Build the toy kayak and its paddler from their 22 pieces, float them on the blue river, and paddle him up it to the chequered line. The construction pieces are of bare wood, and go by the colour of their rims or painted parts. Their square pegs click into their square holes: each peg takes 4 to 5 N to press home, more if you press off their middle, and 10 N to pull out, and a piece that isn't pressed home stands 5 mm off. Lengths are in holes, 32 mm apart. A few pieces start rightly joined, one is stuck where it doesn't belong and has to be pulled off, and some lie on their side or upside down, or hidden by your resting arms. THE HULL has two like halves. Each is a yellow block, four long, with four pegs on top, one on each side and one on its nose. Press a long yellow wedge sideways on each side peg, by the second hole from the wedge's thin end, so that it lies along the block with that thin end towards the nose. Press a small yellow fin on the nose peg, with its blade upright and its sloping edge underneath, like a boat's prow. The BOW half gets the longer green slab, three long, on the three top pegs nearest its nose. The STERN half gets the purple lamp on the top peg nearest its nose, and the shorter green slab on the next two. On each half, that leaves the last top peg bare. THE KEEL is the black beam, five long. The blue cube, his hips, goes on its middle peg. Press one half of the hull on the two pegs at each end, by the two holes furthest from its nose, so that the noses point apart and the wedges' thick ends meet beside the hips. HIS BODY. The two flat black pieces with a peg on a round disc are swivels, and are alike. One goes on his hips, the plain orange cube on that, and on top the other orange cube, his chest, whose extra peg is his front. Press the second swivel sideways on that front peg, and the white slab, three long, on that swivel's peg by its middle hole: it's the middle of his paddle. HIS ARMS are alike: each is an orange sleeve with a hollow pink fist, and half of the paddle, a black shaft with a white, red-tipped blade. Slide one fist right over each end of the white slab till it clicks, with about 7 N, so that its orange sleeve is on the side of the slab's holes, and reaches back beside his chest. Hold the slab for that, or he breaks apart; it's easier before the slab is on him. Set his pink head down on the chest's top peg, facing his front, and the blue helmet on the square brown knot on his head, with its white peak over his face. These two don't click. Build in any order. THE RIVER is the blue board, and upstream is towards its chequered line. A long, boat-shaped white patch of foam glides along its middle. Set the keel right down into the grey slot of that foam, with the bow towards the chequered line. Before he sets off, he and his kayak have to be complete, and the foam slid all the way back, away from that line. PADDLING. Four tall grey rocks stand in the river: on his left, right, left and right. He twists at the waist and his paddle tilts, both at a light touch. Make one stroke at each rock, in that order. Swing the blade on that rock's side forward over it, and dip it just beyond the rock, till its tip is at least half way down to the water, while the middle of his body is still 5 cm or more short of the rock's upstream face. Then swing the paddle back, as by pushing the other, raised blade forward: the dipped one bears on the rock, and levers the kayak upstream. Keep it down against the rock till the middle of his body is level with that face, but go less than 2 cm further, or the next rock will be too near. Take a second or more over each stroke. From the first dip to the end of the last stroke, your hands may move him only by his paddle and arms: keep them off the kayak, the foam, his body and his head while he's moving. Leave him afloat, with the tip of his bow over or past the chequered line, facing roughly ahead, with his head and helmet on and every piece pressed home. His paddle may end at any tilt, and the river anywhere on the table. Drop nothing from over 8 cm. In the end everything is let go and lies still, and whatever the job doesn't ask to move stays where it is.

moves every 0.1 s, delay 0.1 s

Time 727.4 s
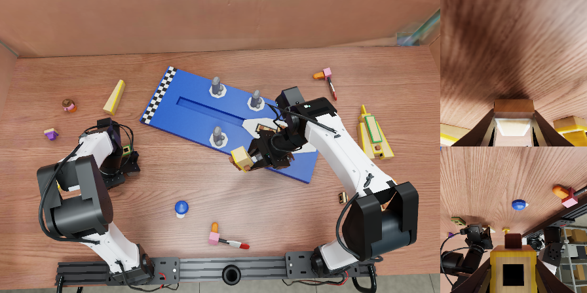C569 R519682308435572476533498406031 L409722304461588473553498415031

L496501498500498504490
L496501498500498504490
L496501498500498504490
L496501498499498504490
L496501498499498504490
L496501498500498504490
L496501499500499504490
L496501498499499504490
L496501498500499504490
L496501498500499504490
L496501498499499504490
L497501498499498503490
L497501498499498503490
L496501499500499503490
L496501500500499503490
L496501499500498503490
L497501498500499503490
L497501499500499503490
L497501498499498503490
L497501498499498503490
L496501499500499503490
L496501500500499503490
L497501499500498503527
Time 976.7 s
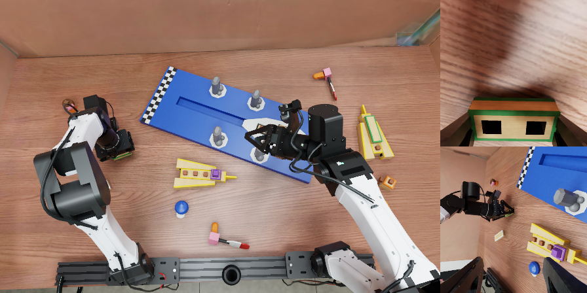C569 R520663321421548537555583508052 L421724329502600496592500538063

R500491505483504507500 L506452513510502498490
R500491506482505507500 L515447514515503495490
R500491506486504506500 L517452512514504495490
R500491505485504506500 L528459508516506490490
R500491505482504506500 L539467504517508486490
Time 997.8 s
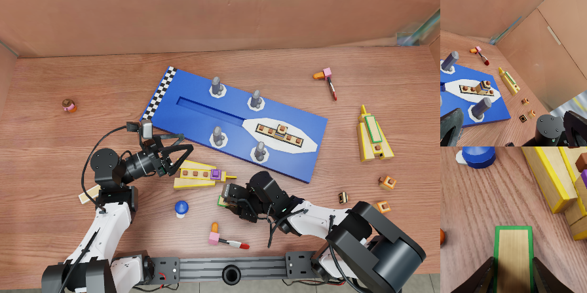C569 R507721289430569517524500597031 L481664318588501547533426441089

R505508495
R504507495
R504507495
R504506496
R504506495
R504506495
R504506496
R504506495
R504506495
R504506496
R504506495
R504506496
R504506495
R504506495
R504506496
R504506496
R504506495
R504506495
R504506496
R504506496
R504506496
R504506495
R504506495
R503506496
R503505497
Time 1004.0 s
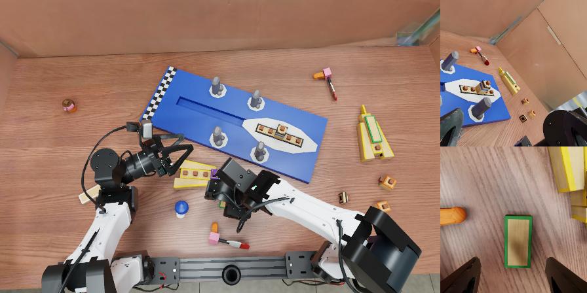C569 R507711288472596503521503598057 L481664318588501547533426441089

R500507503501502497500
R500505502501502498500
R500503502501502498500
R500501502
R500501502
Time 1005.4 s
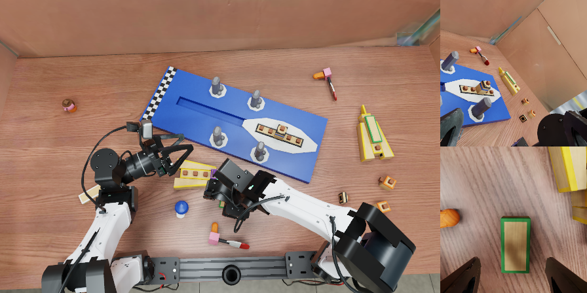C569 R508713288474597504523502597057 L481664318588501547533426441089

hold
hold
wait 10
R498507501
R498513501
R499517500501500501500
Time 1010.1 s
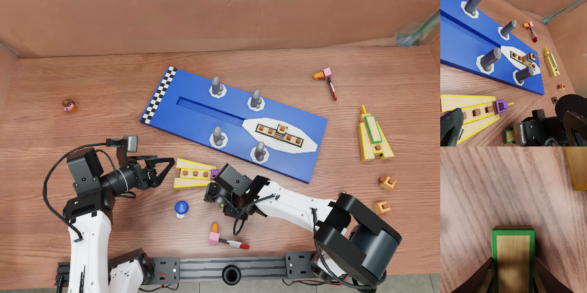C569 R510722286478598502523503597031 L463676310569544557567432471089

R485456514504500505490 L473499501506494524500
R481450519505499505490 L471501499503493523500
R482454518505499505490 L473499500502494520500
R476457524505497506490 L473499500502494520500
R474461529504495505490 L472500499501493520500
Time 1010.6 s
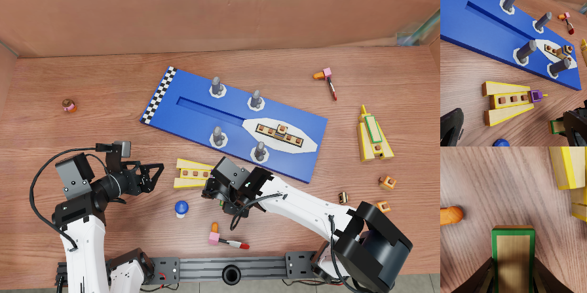C569 R507709289478597502523503597031 L454680308553559560583448478089

R472464532504495504490 L472500498500493520500
R471474533503494503490 L471500498499492520500
R470479534502493502490 L470500497499492521500
R471481534502493503490 L471500497498492520500
R470489534501492503490 L469500497498492520500
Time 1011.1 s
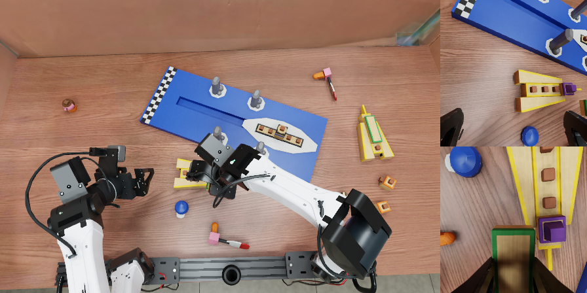C569 R495700302477597504517500599031 L444685304531574560594468490089

R470496534501492503490 L467501496497491521500
R472501531501492503490 L470500496498492520500
R484498521500495504490 L469496494499491522500
R493493514499498505490 L468494493500491525500
R494497509499498504490 L476494494500493520500
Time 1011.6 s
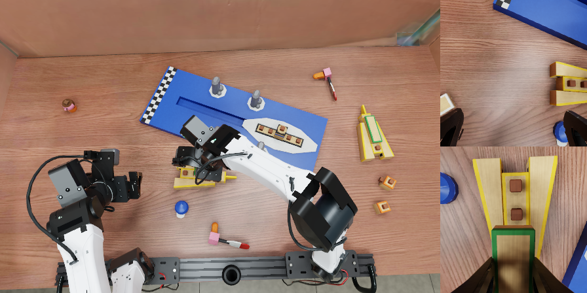C569 R489703310476597502512501599031 L434686302509580559599488500089

R492503506500498504490 L484496497500496513500
R490508504501497503490 L492498499500498507500
R492509502500497502490 L497498501500500505500
R496512498 L498497501501500504500
R498512497 L500497501501501503500
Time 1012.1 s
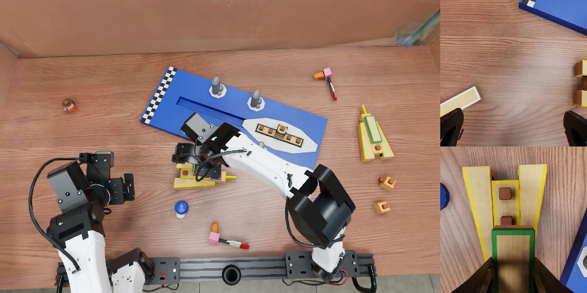C569 R487706313474597504512499599031 L431686301499581558600498505089

R498508497 L499500501500500502500
R498504498 L497502501499500501500
R497502498 L496505501498499501500
R498502498 L497505501498499501500
R498502498 L497503501
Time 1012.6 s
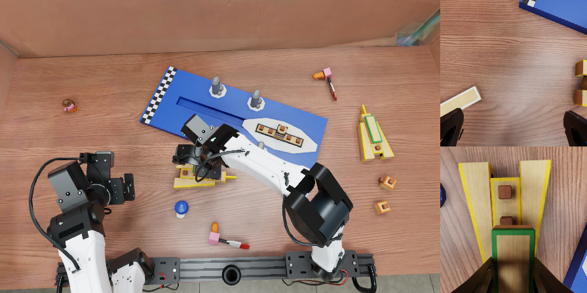C569 R488707313475597503512500599031 L430686301499582557600498505089

R498502498 L497502501
R497502498 L498500501
R498502498 L498500501
R498502498
R497501498
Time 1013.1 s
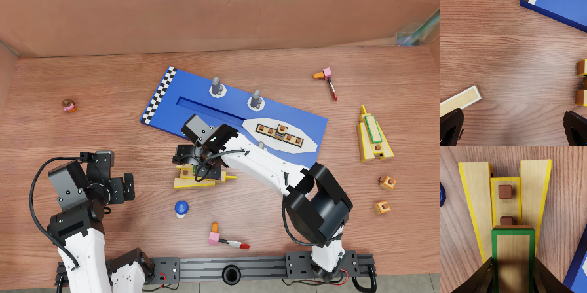C569 R488707313475597503511500599031 L430686301499582557600498505089

R498501498
R498501498
R498501498
R497501498
R497501498
R498501498
R498501498
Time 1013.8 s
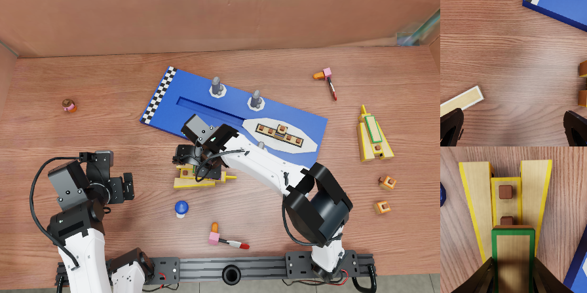C569 R487707312474597503511500599031 L430686301497582557600499506089

R498501498
R498501498
R498501498
R498501498
R498501499
R499501499
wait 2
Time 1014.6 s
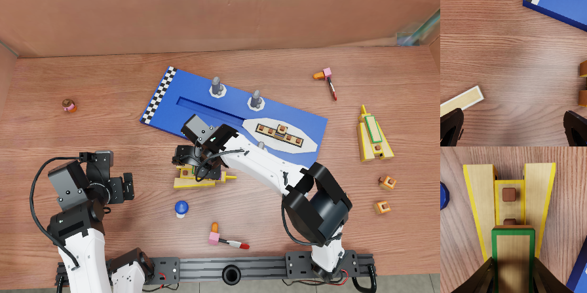C569 R487707312473596502510501599031 L430686301497582557600499506089

hold
R498503500
R496505499501499500490
R494507498
R494506497501499501490
R496506497
R498507498
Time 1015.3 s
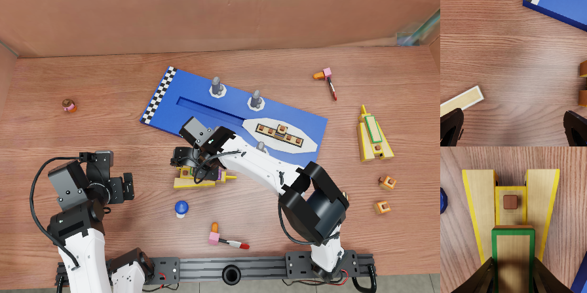C569 R485710312472596502509500600031 L430686301497582557600499506089

R499506498
R499504498
R499501498
hold
hold
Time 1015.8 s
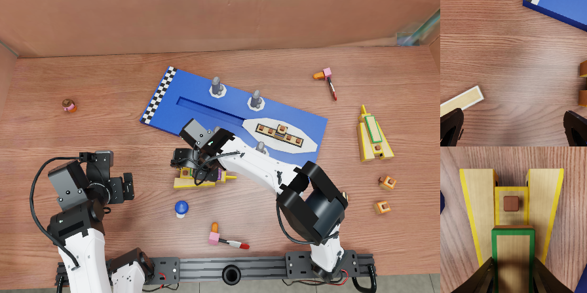C569 R485711311472596502508501600031 L430686301497582557600499506089

R498499497499500501490
R496499494497500502490
R498500496498500501490
R500500499499501500490
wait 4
R501501501
R501502501
R501503501500502499490
R501503502
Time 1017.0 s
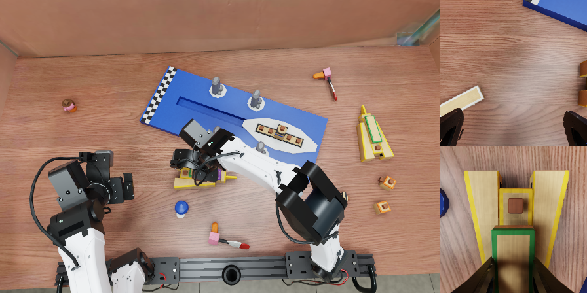C569 R484711311471596500508502600031 L430686301497582557600499506089

R501504502
R501504501500502498490
R502506501
R502507501
R503510500499501497490
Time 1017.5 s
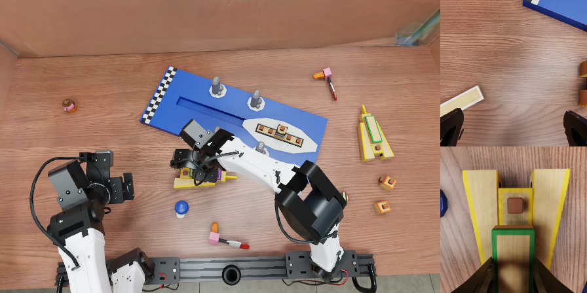C569 R484712311472596500509502600031 L430686301497582557600499506089

R503512500499501497490
R504514500498501496490
R504516499498501496490
R504517499498501496490
R505518498497501495490
R505515497498501496490
R507518496497501495490
R509521495497501494490
R511524494497501493490
R513526493496501493490
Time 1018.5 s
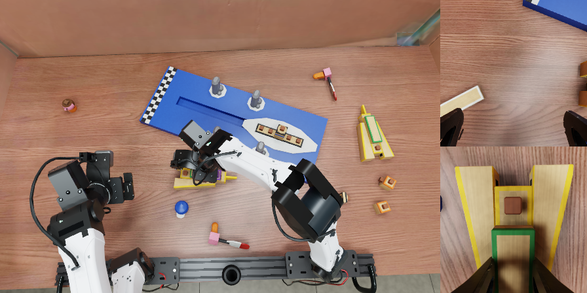C569 R485714311473596500510503599031 L430686301497582557600499506089

R514529492496501492490
R516530491496501491490
R518534490495501491490
R520537488495501490490
R521540487494501489490
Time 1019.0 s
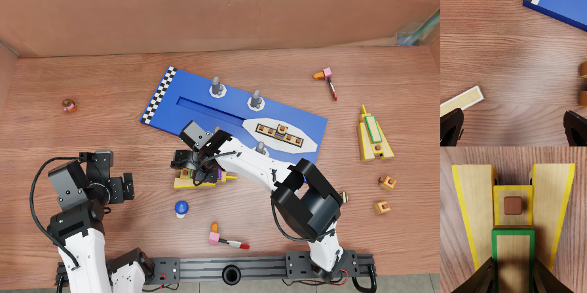C569 R485715311473596500510502599031 L430686301497582557600499506089

R523543486493501488490
R524546485493501487490
R526549484492501486490
R526551484492501486490
R526552484491501485490
R526552484491501485490
R526549484492501486490
R527550483492501486490
R526549484492501486490
R524545485493501487490
R522542487493501488490
R520539488494501489490
R519538488494501490490
R518536489494501490490
R516533490495501491490
R516531490495501492490
R514527491495501493490
R514527492496501493490
R512524493496501493490
R511521494497501494490
R509517496498500496490
R507514497498500496490
R506511498499500497490
R504507499499500499490
R502504500500500499490
R500501501500500500490
R500500501
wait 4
R500500501501500501528
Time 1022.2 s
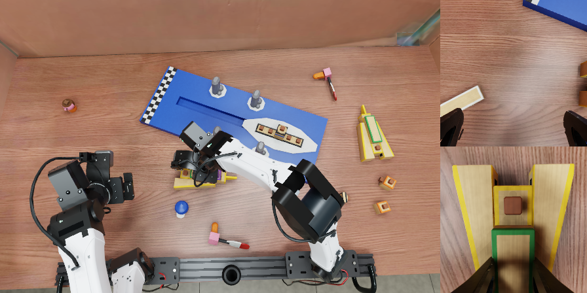C569 R485715311472596501510502599035 L430686301497582557600499506089

R500500501500500501528
R500500501500500500517
hold
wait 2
R497480504502500502500
R493462507504500504500
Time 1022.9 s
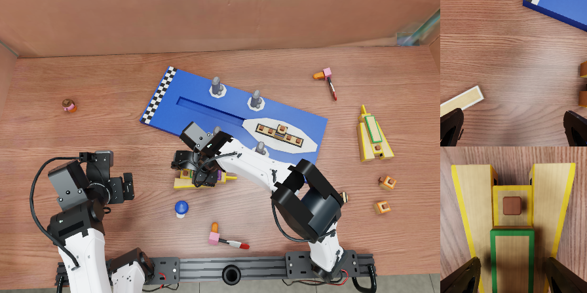C569 R485715310474596500510503599057 L430686301497582557600499506089

R491446509505500505500
R489433511506500507500
R488443509505500500500
R486458508504500493500
R484477507503499486500
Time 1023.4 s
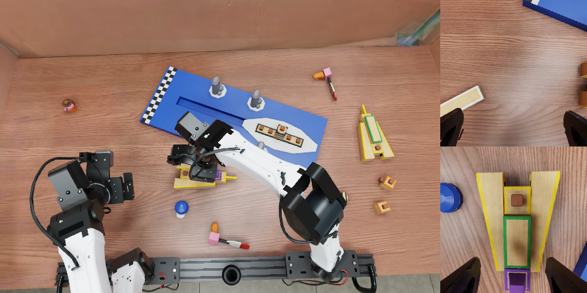C569 R483698310480598497509505599057 L430686301497582557600499506089

R485497506501500481500
R491503508502501486500
R494498511505501494500
R498497510506502499500
R498500508506501500500
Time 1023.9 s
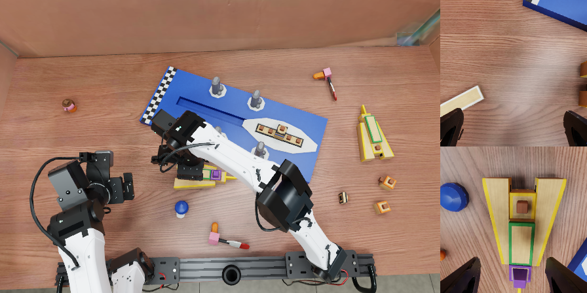C569 R480700310495600494509506599057 L430686301497582557600499506089

R499505506504501499500
R501507503503501498500
R501509502502501498500
R502511501502501497500
R502512501502500497500
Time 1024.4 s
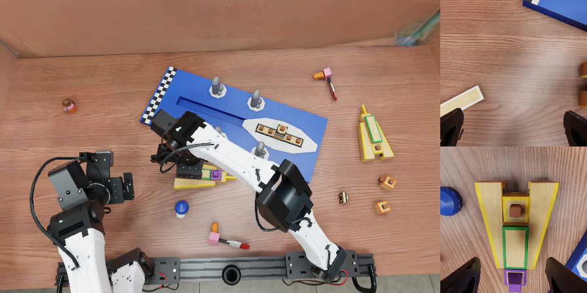C569 R480702311494600496509504599057 L430686301497582557600499506089

R501513501502500497500
R501510501501500497500
R502507501
R502504501
R501501501
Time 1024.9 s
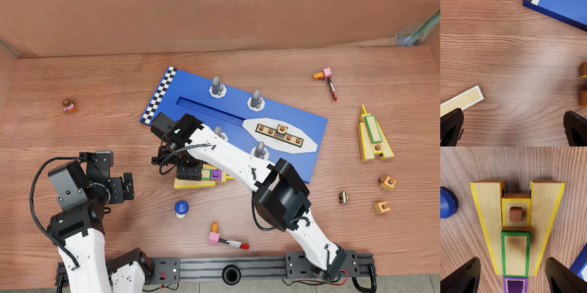C569 R480705311496600496509505599057 L430686301497582557600499506089

hold
hold
hold
hold
hold
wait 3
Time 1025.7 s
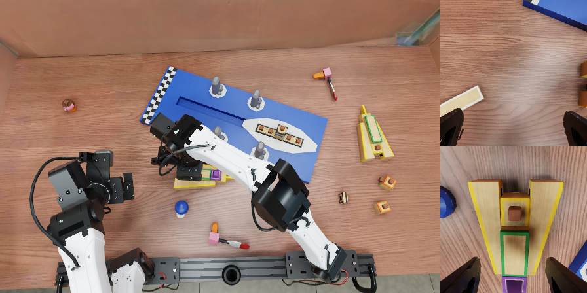C569 R480705311497600497509503600057 L430686301497582557600499506089

hold
hold
R500508500501500500500
R500515500
R502517499
R502513499
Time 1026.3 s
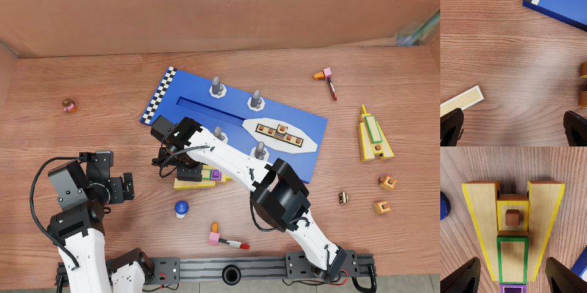C569 R480709312497600498509502600057 L430686301497582557600499506089

R501510499
R500509500
R500510499
R500510499
R501511499
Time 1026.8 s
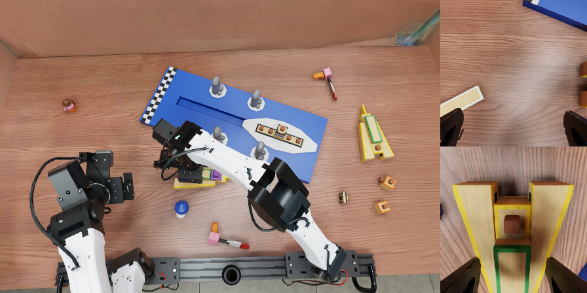C569 R480712311497600499509502600057 L430686301497582557600499506089

R501511499
R501508499
R501505499
R501503500
R500503500
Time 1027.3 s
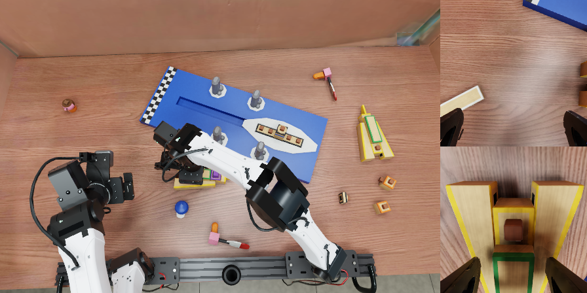C569 R480715311497600498509502600057 L430686301497582557600499506089

R500502500
hold
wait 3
R500501500500501500460
R500501500501501500460
R500500500501501500481
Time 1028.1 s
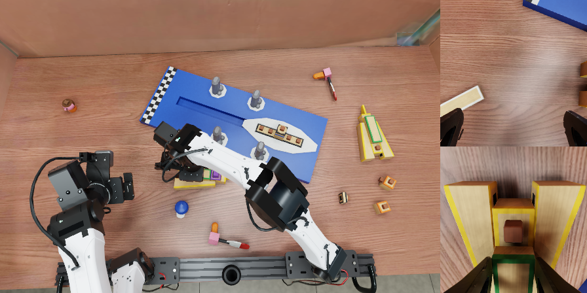C569 R480715311497600498509502600031 L430686301497582557600499506089

R500500500500500500488
R500500500500500500488
R500500500500500500488
R500481500
R500463500
R509447501502501502490
R513438506505502505490
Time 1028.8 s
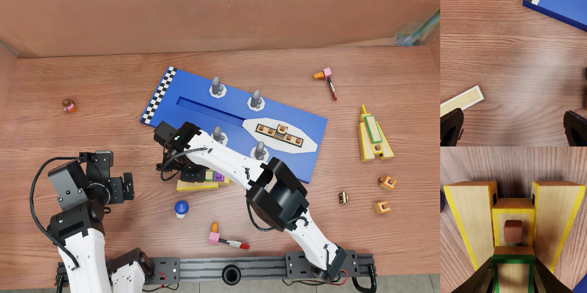C569 R482711310501600495510505599031 L430686301497582557600499506089

R526440504505503505490
R531440505506503507490
R538448506505504506490
R531463504503502504490
R532470502502501503490
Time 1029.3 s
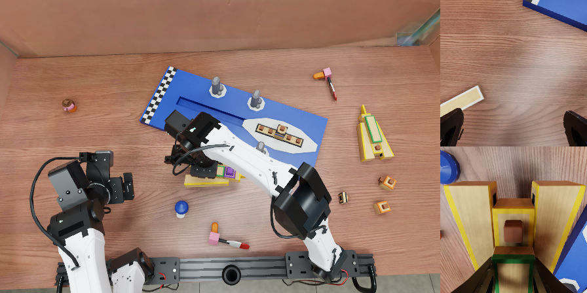C569 R494696309500600497515503599031 L430686301497582557600499506089

R536471500502501503490
R542467500503502503490
R532467502504501504490
R532469503504500504490
R536473502503500503490
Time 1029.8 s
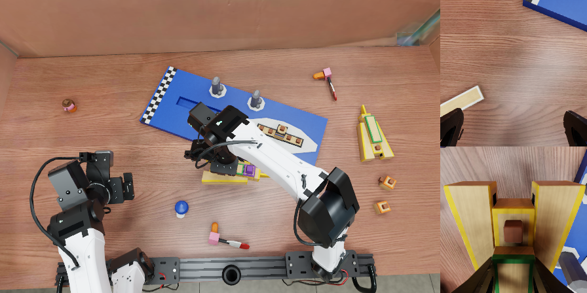C569 R507691309499600497519503598031 L430686301497582557600499506089

R545473502502501502490
R534474502503501503490
R533475505504500503490
R537477506503500503490
R545477507503501502490
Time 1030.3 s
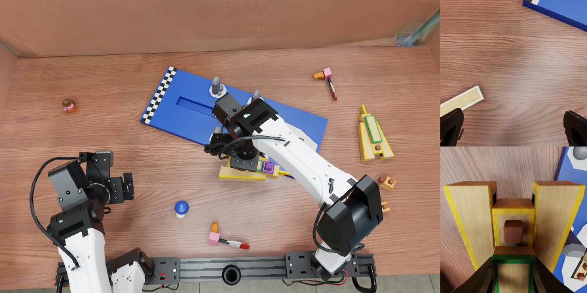C569 R521686312500600497524503597031 L430686301497582557600499506089

R534479505503500503490
R532480506504500503490
R535482509503500502490
R543481512503501502490
R532482509503500502490
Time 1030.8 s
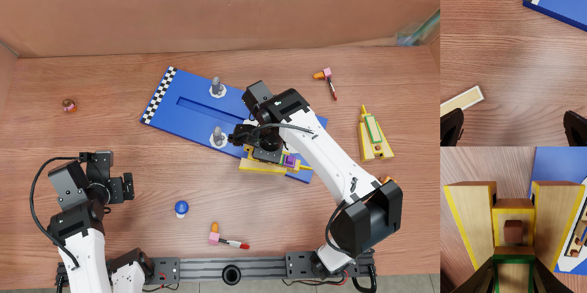C569 R534684316500600497529503596031 L430686301497582557600499506089

R530482512504499502490
R532482516504500502490
R537482522505501502490
R527483520505500502490
R524488522504499502490
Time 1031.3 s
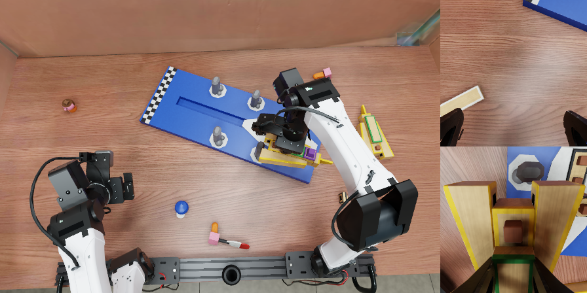C569 R548682322499600498534503594031 L430686301497582557600499506089

R527492526503499502490
R532493531503501502490
R525492523503500501490
R522495523504499501490
R524498526504500501490
